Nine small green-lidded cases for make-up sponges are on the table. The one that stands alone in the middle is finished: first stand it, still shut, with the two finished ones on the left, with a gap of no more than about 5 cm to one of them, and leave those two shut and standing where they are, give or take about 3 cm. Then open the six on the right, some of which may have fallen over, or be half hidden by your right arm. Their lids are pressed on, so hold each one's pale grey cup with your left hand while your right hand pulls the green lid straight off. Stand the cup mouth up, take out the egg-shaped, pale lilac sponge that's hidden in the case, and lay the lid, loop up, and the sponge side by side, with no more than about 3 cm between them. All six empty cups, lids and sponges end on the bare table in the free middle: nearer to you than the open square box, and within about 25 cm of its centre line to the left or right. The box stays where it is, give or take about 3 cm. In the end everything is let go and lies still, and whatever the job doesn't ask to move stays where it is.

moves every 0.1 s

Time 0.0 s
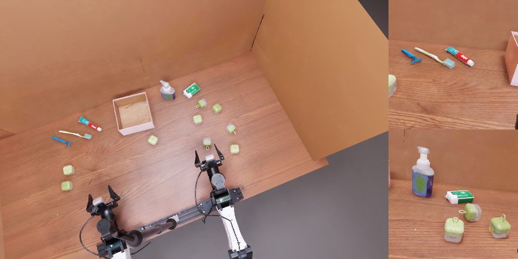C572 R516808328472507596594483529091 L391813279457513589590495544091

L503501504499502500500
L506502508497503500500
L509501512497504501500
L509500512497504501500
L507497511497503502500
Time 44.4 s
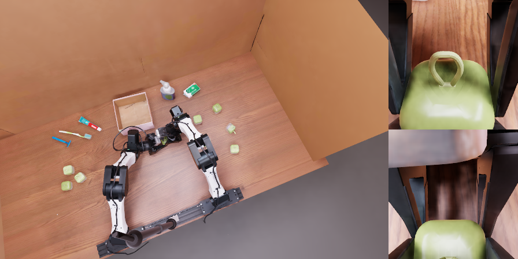C572 R462848348442578476468506595046 L461855347587539530533499406044

R501451509505498509500 L495510496497497503490
R514452513505498508500 L496500499499498501490
R523454517506497508500 L494502500500498503490
R531459523508497507500 L488505502500496505490
R524463525510498507500 L481509504500494506490
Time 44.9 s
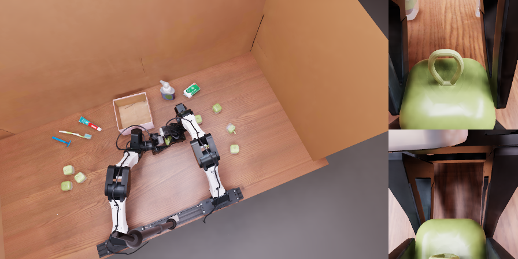C572 R468844347442576469467513594046 L467851346590535526528498404044

R524480526511498505500 L476515503499493506490
R527495526512499503500 L472519501497492506490
R526507525512499501500 L472520500496492506490
R525517524511499500500 L471520499496492505490
R525523521510500498500 L471519499495493504490
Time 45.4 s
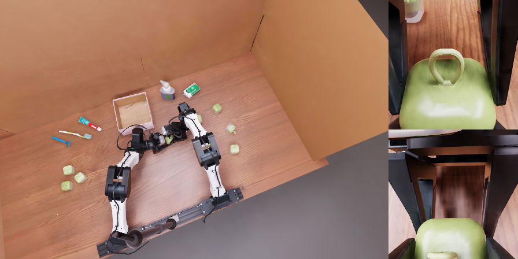C572 R468844348437571469464508593046 L467851348588538529530504405044

R526528518508501496500 L473517496493493503490
R527529517507502494500 L474514495493495501490
R529528516506503492500 L476509494493495499490
R530526516506503491500 L477505495494496498490
R531524516506503490500 L478502495495497497490
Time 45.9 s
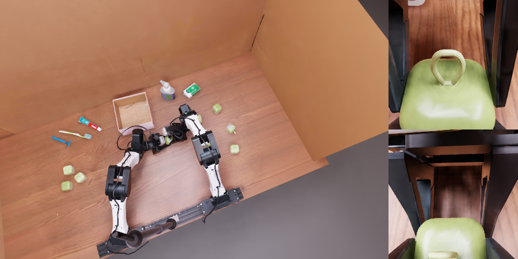C572 R467848349433568470464505593046 L466855348585542531532504405044

R531524516506503489517 L479502495495497497527
R531523516506502488517 L479502495495497497527
R527520512504502490509 L482502494495497497516
R510509503503499495500 L497502492496500499500
R502504499502498498500 L506501493
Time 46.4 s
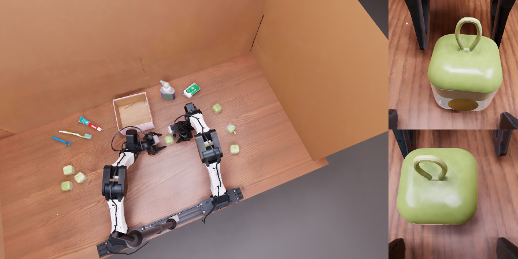C572 R476854354440576476468505595062 L458855349585540533536500407070

R501503499 L506500494
R498490504503498501500 L491497489
R496478509504499502500 L476494485
R494469514506499502500 L469492484
R490463514506504500500 L466489482
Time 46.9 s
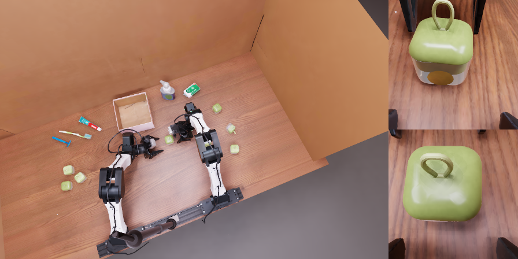C572 R477853354441577475467505594062 L453854342586542530535496406070

R488459513507509497500 L469486478504499500500
R486461506505515493495 L475483474505500501500
R486464501503520490495 L480479474506500501500
R490474494499523488494 L482476473508501501500
R493481492497525486494 L482473474509501501500
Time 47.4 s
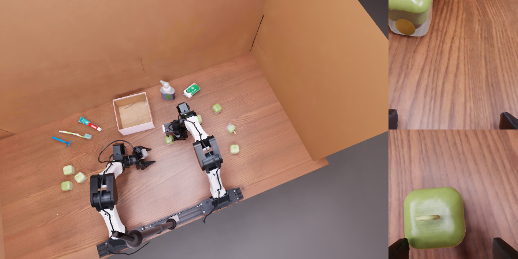C572 R472845353448584486482505598055 L444854326585544529537490408070

R497484496497520490494 L486473488510501500500
R496484498499521490494 L487471490512501500500
R496484498500522489494 L487470486511502499500
R496483499501518492494 L490473489510502499500
R493481500502519491494 L493475502512502499500
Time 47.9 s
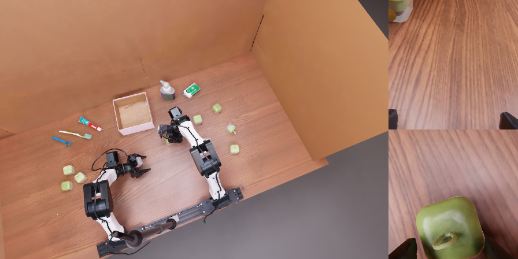C572 R470845350460591492503510599044 L438850316584545530538490408070

R492479501503521490494 L498479509512502499500
R488479500503523488494 L499481509510502499500
R485477501504525488494 L498480510509501499500
R485477506506526489494 L498480511509501499500
R485479509506527489494 L498482510508501499500
